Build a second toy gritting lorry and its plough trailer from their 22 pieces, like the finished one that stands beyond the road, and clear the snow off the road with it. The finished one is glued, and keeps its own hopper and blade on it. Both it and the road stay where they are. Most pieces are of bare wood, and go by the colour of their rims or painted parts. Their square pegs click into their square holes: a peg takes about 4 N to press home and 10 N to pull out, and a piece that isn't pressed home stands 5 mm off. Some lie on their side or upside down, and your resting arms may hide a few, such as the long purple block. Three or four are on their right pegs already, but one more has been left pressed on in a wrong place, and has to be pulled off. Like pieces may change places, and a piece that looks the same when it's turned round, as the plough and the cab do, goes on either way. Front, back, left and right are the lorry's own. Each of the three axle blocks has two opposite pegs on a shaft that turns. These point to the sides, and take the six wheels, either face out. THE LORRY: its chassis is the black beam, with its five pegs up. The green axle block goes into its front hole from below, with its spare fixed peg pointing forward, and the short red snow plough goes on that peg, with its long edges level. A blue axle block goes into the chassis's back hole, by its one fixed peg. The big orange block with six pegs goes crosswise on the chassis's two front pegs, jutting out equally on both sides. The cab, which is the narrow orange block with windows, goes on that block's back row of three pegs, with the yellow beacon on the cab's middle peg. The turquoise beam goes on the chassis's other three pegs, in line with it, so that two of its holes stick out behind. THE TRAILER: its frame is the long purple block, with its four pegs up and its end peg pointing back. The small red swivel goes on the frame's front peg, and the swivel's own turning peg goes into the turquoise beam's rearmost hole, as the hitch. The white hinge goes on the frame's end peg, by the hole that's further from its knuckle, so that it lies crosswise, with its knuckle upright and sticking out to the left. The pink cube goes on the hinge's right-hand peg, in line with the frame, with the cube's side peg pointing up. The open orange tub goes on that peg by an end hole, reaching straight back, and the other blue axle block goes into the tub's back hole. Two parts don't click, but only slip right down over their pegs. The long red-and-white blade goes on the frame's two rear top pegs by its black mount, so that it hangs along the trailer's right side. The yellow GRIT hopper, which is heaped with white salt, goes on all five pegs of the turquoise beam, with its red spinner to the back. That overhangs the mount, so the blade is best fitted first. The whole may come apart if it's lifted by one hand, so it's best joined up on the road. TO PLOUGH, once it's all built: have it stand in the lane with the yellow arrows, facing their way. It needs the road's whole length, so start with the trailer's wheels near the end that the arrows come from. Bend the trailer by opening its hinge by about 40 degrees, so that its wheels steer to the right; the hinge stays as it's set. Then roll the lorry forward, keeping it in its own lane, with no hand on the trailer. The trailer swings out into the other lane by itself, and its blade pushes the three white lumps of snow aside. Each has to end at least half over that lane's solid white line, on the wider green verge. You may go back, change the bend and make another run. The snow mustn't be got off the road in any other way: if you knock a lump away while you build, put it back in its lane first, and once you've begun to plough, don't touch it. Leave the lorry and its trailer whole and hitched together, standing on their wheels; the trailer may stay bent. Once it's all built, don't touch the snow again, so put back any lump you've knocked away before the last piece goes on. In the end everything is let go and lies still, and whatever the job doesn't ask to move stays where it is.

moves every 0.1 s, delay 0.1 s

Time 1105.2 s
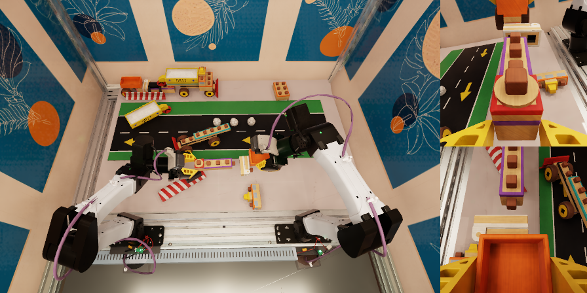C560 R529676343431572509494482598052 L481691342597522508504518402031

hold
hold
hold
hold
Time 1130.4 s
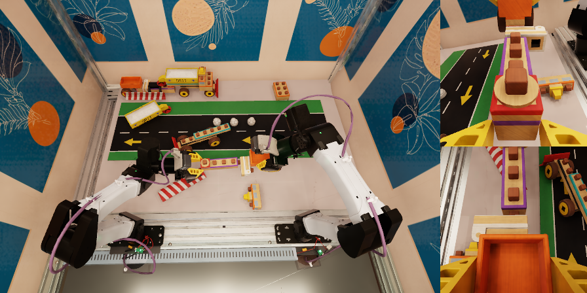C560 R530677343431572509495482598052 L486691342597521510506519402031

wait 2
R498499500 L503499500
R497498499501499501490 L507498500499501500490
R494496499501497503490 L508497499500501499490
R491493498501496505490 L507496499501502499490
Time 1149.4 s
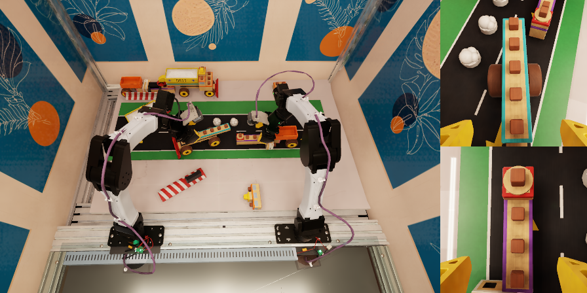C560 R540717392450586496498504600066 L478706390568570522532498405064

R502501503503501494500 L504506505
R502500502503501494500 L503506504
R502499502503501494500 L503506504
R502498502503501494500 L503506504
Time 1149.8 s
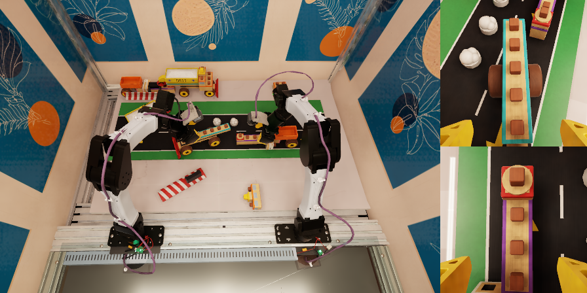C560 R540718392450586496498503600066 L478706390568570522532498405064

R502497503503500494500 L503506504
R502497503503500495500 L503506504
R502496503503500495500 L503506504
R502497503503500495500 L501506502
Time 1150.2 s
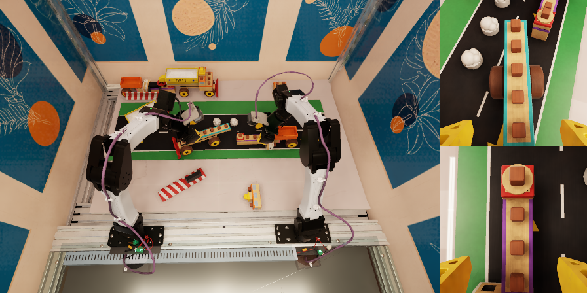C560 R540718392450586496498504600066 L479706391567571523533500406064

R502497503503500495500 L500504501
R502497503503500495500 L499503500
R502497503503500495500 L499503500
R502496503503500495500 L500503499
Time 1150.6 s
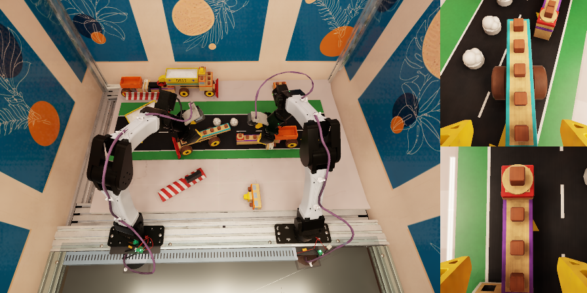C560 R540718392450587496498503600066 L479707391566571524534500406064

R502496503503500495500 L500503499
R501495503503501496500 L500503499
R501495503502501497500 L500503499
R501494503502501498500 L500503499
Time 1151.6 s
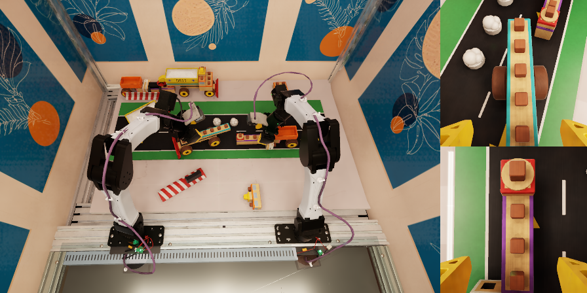C560 R541719392454588496499503600066 L479707391566571524534500406064

R500493503 L499502499
R499493503 L499502499
R500493503 L499502499
R500493503 L499502499
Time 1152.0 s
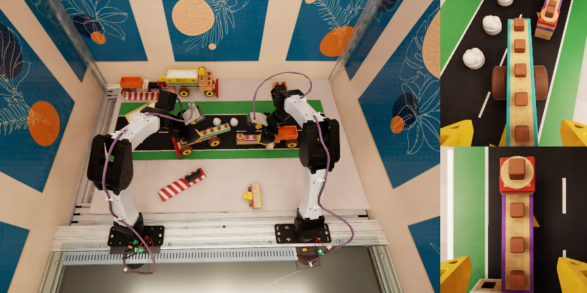C560 R541719392454589497499503600066 L479707391566571524534500406064

R500493503 L500502499
R499493503 L499502499
R496499503 L506509499
R493505502503500500500 L513516499
R494506501 L512516499
R494511500 L513516501
R496513499 L510511505
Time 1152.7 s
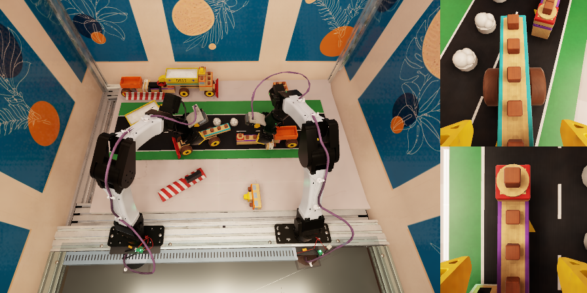C560 R539719393454589499498501600066 L483712391566572522533499406064

R496513499 L510510506
R496513498 L509510504
R497513498 L508508504
R498514498 L507507503
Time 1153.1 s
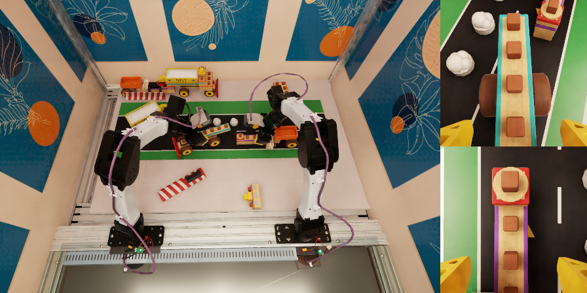C560 R537721393454589500499499600066 L486715392566571523533500406064

R498514498 L507506503
R498514498 L507506503
R497515497 L506507503
R498515496 L505505503
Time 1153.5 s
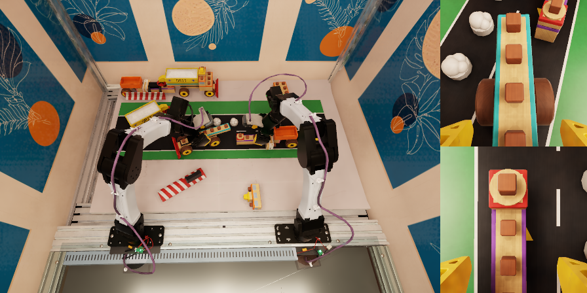C560 R537722393454589501499498600066 L488717393566572523533499406064

R499515496497501499500 L503502502
R500514496497501499500 L502499502
R501514496497500499500 L501498501
R501514496497500499500 L501499501
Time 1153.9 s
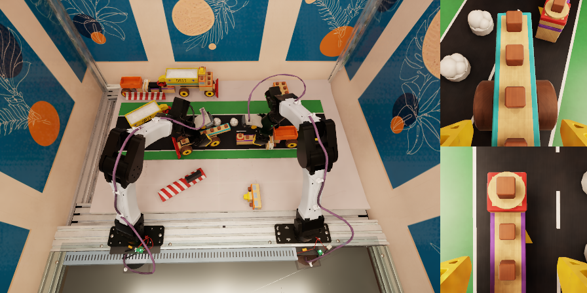C560 R536722393454589501499498600066 L488718393566572523534499406064

R501513495497500499500
R501513495497500499500
R501513495497500500500
R501513495497500500500
R501513495497500500500
R501513496497500500500
R501513496
R500511496
R500510497
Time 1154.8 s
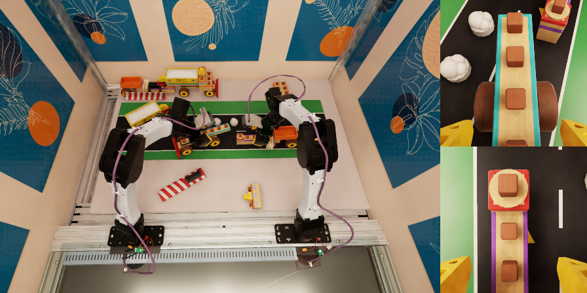C560 R536723393454589501499498600066 L489718393566571524534500406064

R500510497
R500510497
R500510497
R500510497
R500510497
R500509497
R500508498
R500507499
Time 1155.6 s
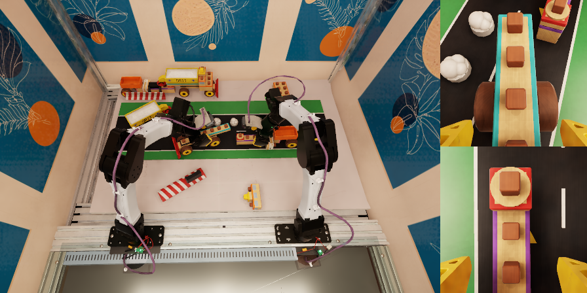C560 R536724393455589501499499600066 L489718393566571524534500406064

R500506499
R500506499
R500506499
R500506499
R500506499
R500506499
R500505499
R500503499
hold
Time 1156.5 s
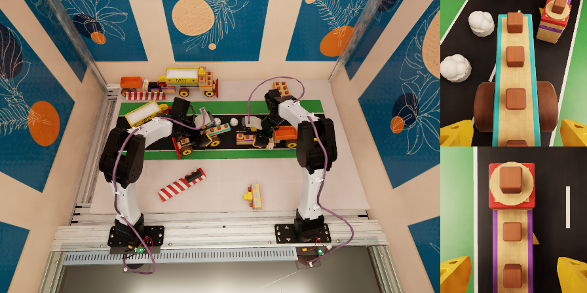C560 R536725392455589499499500600066 L489718393566571524534500406064

hold
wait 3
R500499500500500500460 L500500500500500500460
R500499500500500500460 L500500500500500500460
R500499500500500500460 L500499500500500500460
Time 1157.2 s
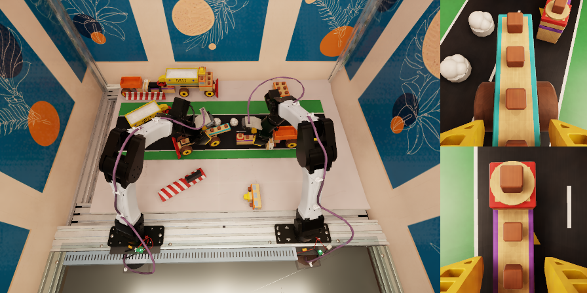C560 R537725392455589499499501600031 L489718393566571524534500406031

R500499500500500500470 L500500500500500500469
R500499500500500500470 L500500500500500500470
R500499500500500500470 L500499500500500500470
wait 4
R500498500500500501490
R500497500
R500495500500500503490
R499494500500500504490
R499493499499499504490
R498492499499499505490
R498490499499499506490
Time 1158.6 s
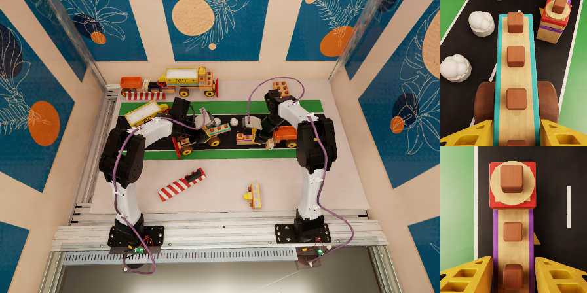C560 R537725392454589499500501600031 L489718393566571524534500406031

R498489499499499506490
R498490499499499506490 L500491500
R498491499499499505490 L500482500
R498491499499499504490 L502471500500504501490
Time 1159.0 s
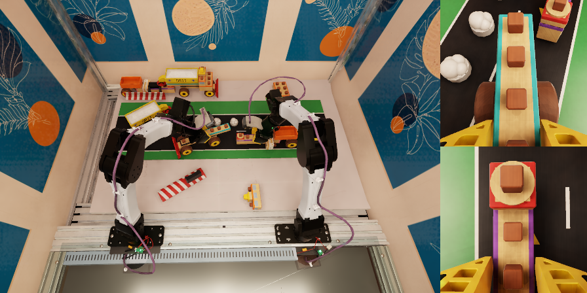C560 R537725392452588499500501600031 L488718393566572523534500406031

R498491499500499504490 L505461500500507501490
R498491499499499504490 L509457500501514501490
R498491499499499504490 L511462495501521501490
R498491499499499504490 L512473487498525501490
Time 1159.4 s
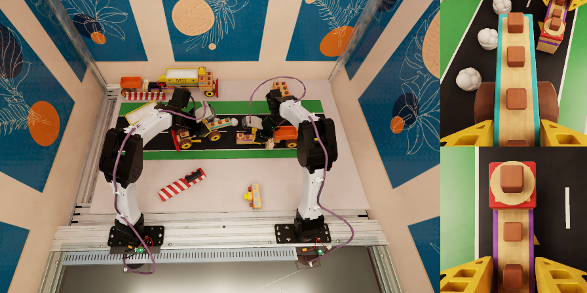C560 R537725392452588499500501600031 L490705397565573521528504404031

R498491499499499504490 L512485479495527500490
R498491499500499504490 L509494476494521499490
R498493499500499503490 L509501478494516498490
R498495499 L509504481495512497490
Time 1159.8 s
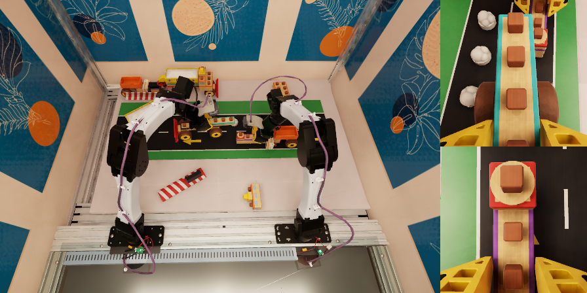C560 R537724392451587498499501600031 L492703394565576508510502401031

R498495499 L511503487497510495490
R498495499 L510500491498508495490
R498495499 L509498493499506494490
R498495499 L509499493499505495490
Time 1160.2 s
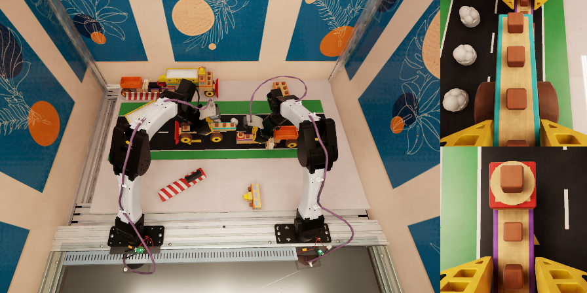C560 R537724392451587498499501600031 L493706393565576504506501400031

R498495499 L509501494499505495490
R499495499 L509502494499504495490
R499496500 L508503495499504495490
R499496500 L508504495499504495490
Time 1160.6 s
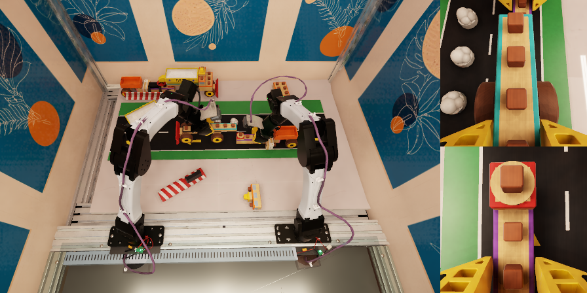C560 R536724392450587498499502600031 L494706392565576504505501400031

R500496500 L507504495498504495490
R500496500 L507504495498504495490
R500497501 L506503495498503495490
R500497501 L506501495499503495490
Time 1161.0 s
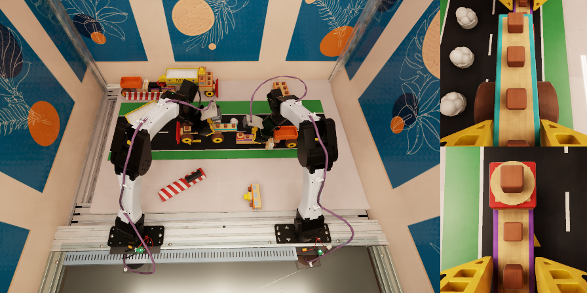C560 R536724392450586498498502600031 L494707393565576504505500400031

R500497501 L506500495499503495490
R500497501 L506500494498503495490
R500497501 L506499494498503495490
R500497501 L506499494498503495490
R500497501 L506499494498503495490
R500498501 L506499494498503495490
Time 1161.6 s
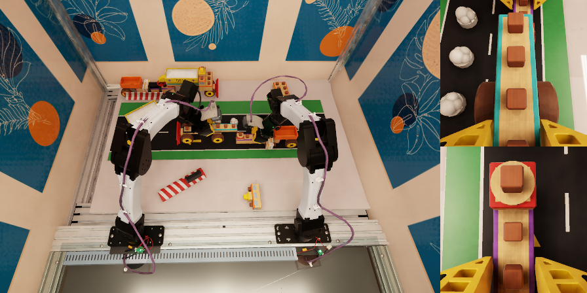C560 R536723392449586498498502600031 L495707393565576503505500400031

R501498501 L505500495499503495490
R501498501 L504500496499503496490
R500498501 L502499498500502498490
R501498501 L502498500
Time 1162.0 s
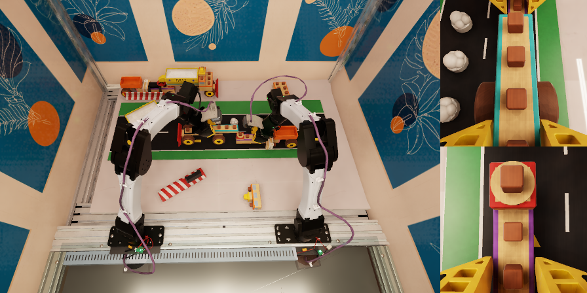C560 R536723392449586498498502600031 L496708391568574501503498400031

R501498501
hold
R501498501
R501498501
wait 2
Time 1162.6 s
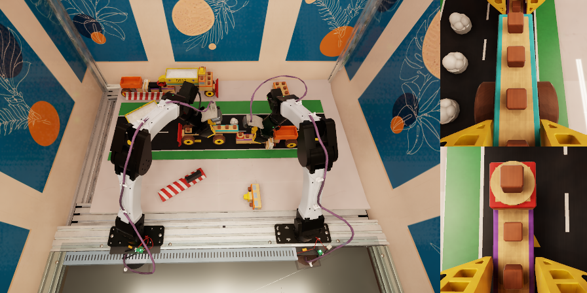C560 R536723392449586498498502600031 L496708391568573501503499400031

hold
hold
L500498501
L500498501
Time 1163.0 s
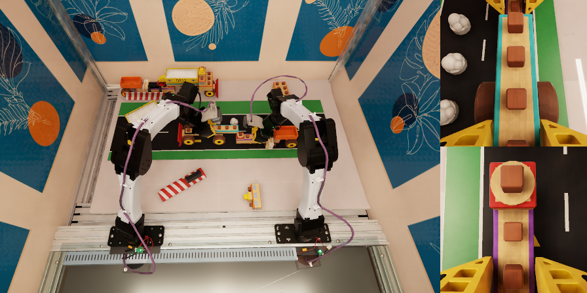C560 R536723392449586498499502600031 L496708391568573500502499400031

L500498501
L500498501
L500498501
L500498501
L500498501
L505501501
L510505501500501500490
L510505501
L512506502
L510504503
L508501504
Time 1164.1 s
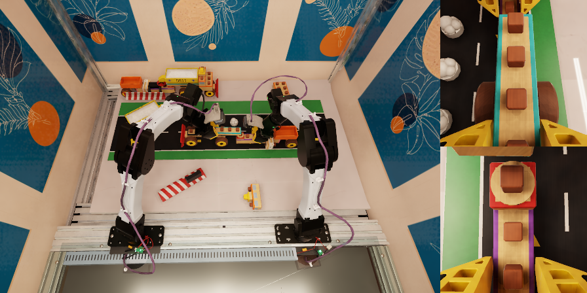C560 R536723392449586498499502600031 L499710390568573498499498400031

L508501505
L508502505500497500490
L508503505500497500490
L507503505500497500490
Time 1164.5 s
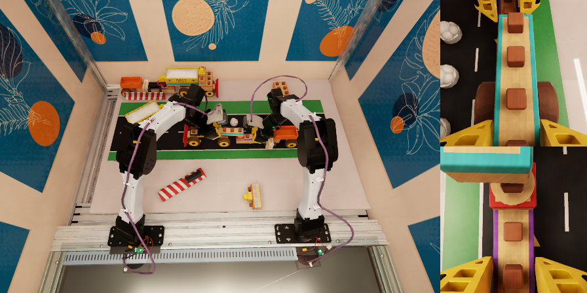C560 R536723392449586498499502600031 L502711390568573498498499400031

L504504505500497500490
L501505505500497500490
L500504505500497501490
L500503504500497501490
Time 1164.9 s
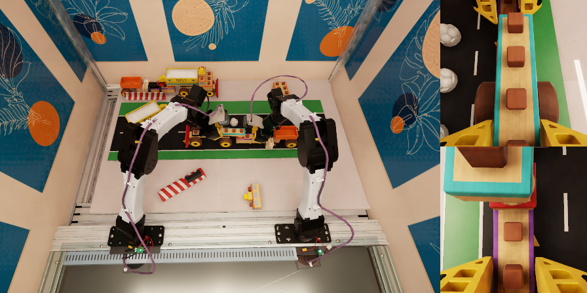C560 R536723392449586498499502600031 L503712390569573498498499400031

L499503503499497501490
L499503503500497501490
L499503503500497501490
L499503503500497501490
L498503502499497501490
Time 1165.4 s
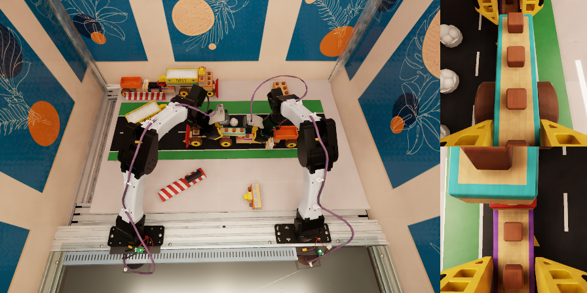C560 R536723392449586498499502600031 L503712391569572499498500400031

L498504502499497501490
L498504501499497502490
L498504501499497502490
L498504501499498502490
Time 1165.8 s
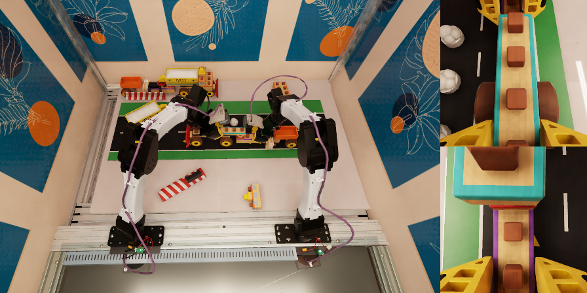C560 R536723392449586498499502600031 L503711391569572499499499400031

L498504501
L498504501
L498504501
L498504501
L498504501
L498503501
L498503501
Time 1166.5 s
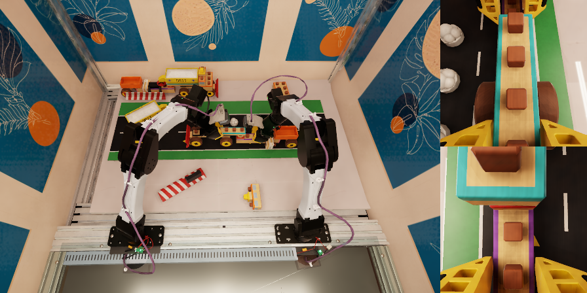C560 R536723392449586498499502600031 L503712391569573499500499400031

L498502501
L498502500
L499501500
L499502500
L498502500
L498501500
L498501500
L498502501
L498503502
L498503502
L498502502
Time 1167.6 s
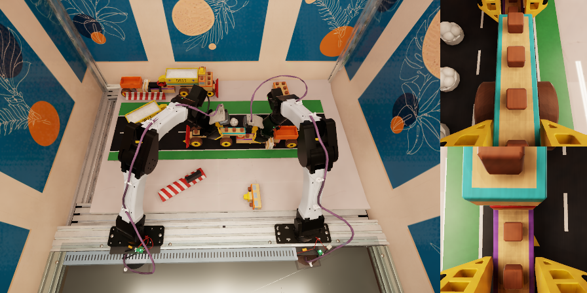C560 R536723392449586498499502600031 L503713391568573499500498400031

L498501502
L498499502
L498500502
L498500502
L498500502
L498500502
L498500502
L498499502
L498499502
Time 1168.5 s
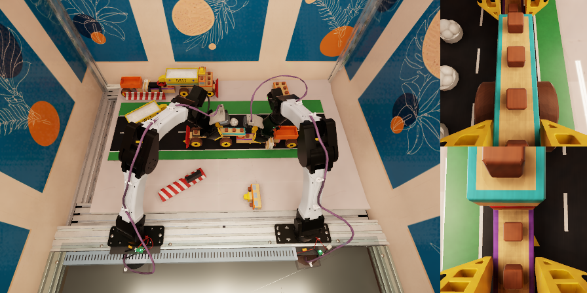C560 R536723392449586498499502600031 L503713391568573499500498400031

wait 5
L499502500
L499506499
L499508498
L499509498
L498510497
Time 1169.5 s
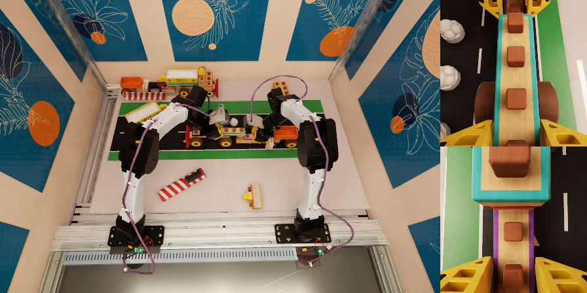C560 R536723392449586498499501600031 L503713392568573500501499400031

L497511496
L498512496
L498511496
L498510496
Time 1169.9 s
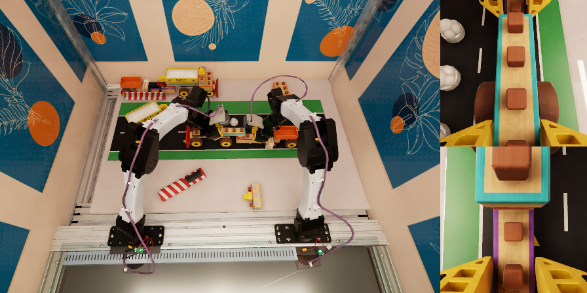C560 R536723392449586498499501600031 L503714392568573500501500400031

L498507497
L499505497
L499505497
L498505497
L498505497
L498505497
L499505497
L499505497
L499505497
L498505497
L498505497
L499505497
L499505497
L498505497
L498504497
L499505497
L499505497
L499504497
L498504497
L498504497
L498504497
L499505497
L499504497
L499504497
L499504497
L499504497
L498504497
L498499498
L498493498
L498492498
L498490498
L499490499
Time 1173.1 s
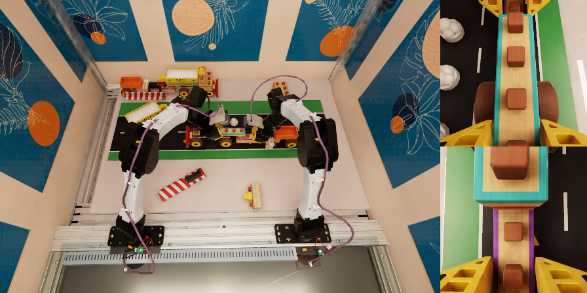C560 R536723392450586498499501600031 L503714391568573499501498400031

L499490500
L500493501
L500495501
L500496501
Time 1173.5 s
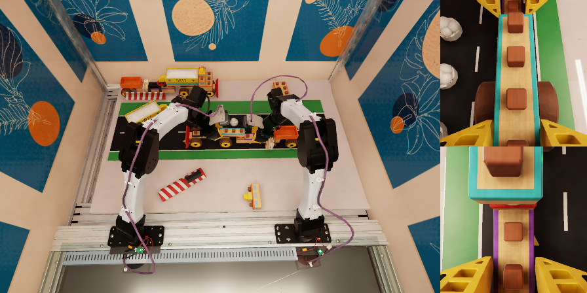C560 R536723392450586498499501600031 L503714391568574499501498400031

L500496501
L500497502
L500498501
L500499501
L500500501
L500501501
L500502501
L500503501
L500504501
L499505501
L500506501
L500506501
L499505501
L499505500
L499505500
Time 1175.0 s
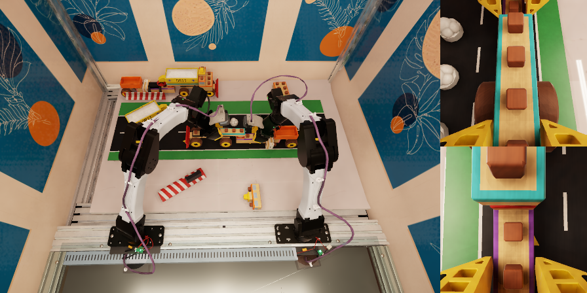C560 R536723392450586498499501600031 L503714391568573499501498400031

L499505500
L499505500
L499505500
L499505500
L499505500
L499504499
L499504499
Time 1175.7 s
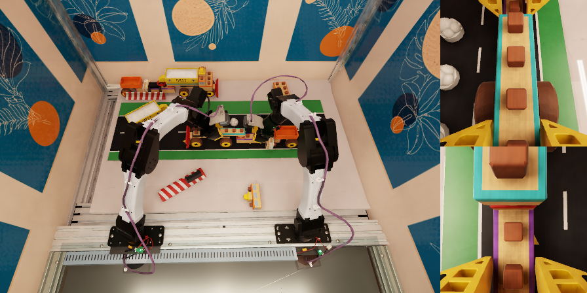C560 R537723392450587498499501600031 L503714392568573500501499400031

L499503499
R498499499 L499503499
hold
hold
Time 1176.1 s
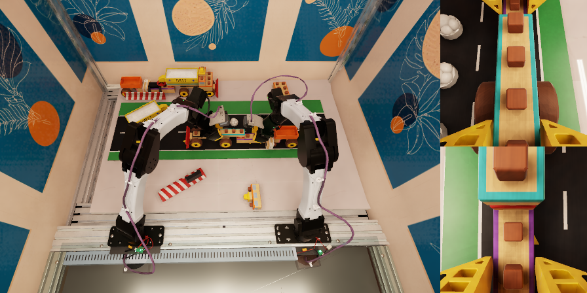C560 R537723392450587498499501600031 L503715392568573500501499400031

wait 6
R498498500 L498506499
R497496501501500502490 L497513498499499502490
R495492502501500504490 L493519496497499504490
R494488504502500506490 L490524494496498508490
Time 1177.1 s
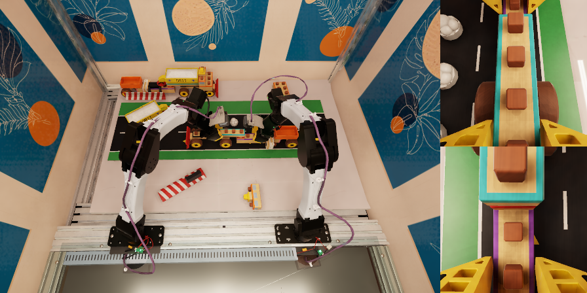C560 R537723392450587498499501600031 L503716392569573500500499400031

R491484505503500507490 L487528492494497510490
R488480506504499509490 L483533490493497513490
R487477506505499510490 L481536489492496515490
R486473507506499511490 L478541487491496517490
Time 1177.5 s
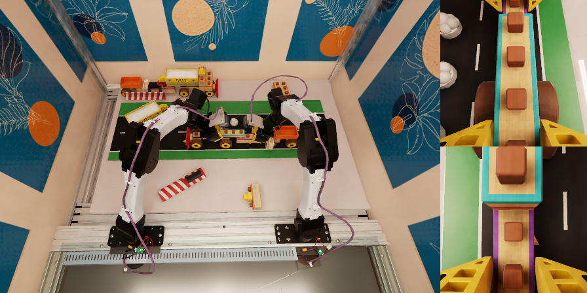C560 R536723392450586498499501600031 L503717392569573500500500400031

R485474507506499511490 L479540488488496516490
R486474506505499511490 L479539489486496516490
R486474506505499511490 L479541488489496514490
R485474505505499511490 L478543487492496511490
R485473505505499512490 L478541485494496514490
R485473505505499512490 L477538485496496518490
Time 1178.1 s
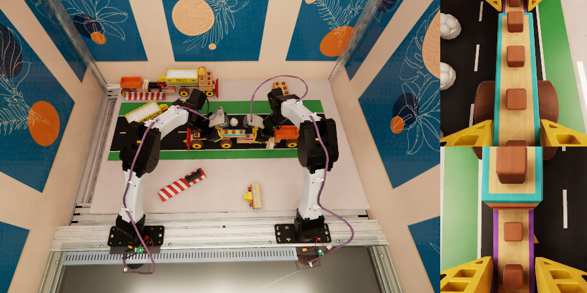C560 R537723392450587498499501600031 L503718392570571500500500400031

R486474506505499511490 L478535486492496521490
R485474506505499511490 L478533487489496524490
R490482504503499508490 L484523493492497516490
R493489502502500505490 L489515496495497509490
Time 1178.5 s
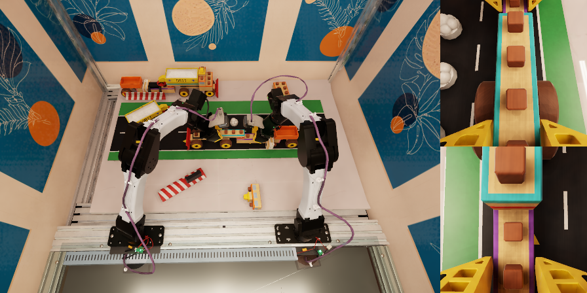C560 R537723392450586498499501600031 L503717392568573500500500400031

R494490502501500504490 L491515496496497506490
R496494501501500503490 L495508497498498503490
R498497500500500502490 L498504498499499502490
R499499499500500501490 L500500499499499500490
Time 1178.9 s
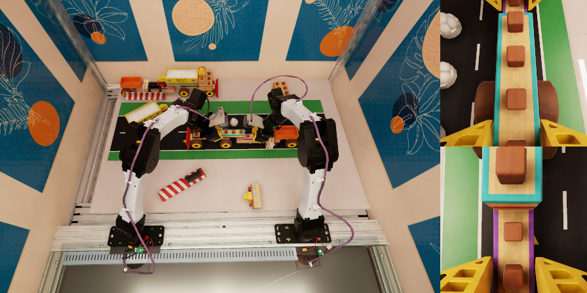C560 R537723392450587498499501600031 L503717392569573500500500400031

R499501499499500500490 L501496499500500499490
R500503498 L502493500
R501503498 L502493500
R502504498498500499490 L503491500501500497490
R502506497498500498490 L505488501501500496490
R503507496498500497490 L506485502502501496490
R504509496497500497490 L507483502502501495490
R505509496497501497490 L507482502503501495490
R504508496497501497490 L507483502502501495490
R504508496497500497490 L507483502502501495490
R504509496497500497490 L507483502503501495490
R504508496497501497490 L507483502502501495490
R504509496497500497490 L507483502502501495490
R504509496497500497490 L507483502503501495490
R504508496497501497490 L507483502503501495490
R504509496497501497490 L507483502502501495490
R504509496497500497490 L507483502502501495490
R504508496497501497490 L507483502502501495490
R504508496497501497490 L507483502502501495490
R504509496497501497490 L507483502503501495490
R504509496497501497490 L507483502502501495490
R504508496497501497490 L507483502502501495490
R504508496497501497490 L507483502502501495490
R505509496497501497490 L507483502502501495490
R505508496497501497490 L506483502502501495490
R504508496497501497490 L506483502502501495490
R504509496497500497490 L506484502503501495490
R504508496497500497490 L507484502503501495490
R504509496497500497490 L506484502503501495490
R504509496497500497490 L506484502503501495490
R504508496497501497490 L506484502503501495490
R504508496497501497490 L506484502503501495490
R504509496497500497490 L506484502503501495490
R503506497498500498490 L504488502502500497490
R502504498 L502492501501500498490
R501503498499500499490 L501495500500500499490
R500501499499500500490 L499498500500499500490
R500500499 L499500499499499501490
R499500499
R500501500 L499501500500500501490
R501502501 L500503500
R501503501 L500504500
R501503500 L500505500
R500503500 L499505501
R500503500 L499505501
R500503500 L499505501
R500503500 L499505500
R500503500 L499505500
R500503500 L499505500
R500503500 L499505500
R500503500 L499505500
R500503500 L499505500
R500503500 L499505500
R500504499 L499505500
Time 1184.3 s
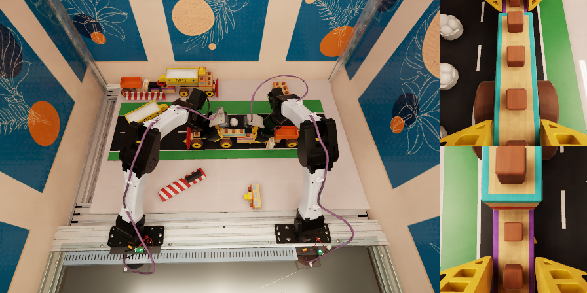C560 R537723393450586499499501600031 L503717392569572500500501400031

R500504499 L498505499
R500504499 L498505499
R500504499 L498506499
R500504499 L498505499
R500504499 L498506499
R500504499 L498506498
R500504499 L499505498
R500504499 L498506498
R501504499 L498505498
R501504498 L499506498
R501504498 L499506498
